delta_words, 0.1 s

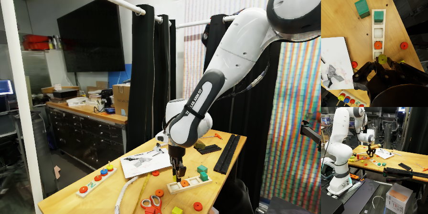R 59 465 597, 0 100 2, 29 2 -96, 35. Camera 539, -1 24 97, 100 3 0

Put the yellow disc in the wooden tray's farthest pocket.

R left 7 down 17 away 10 tipnear 1 ccw 1 close 34
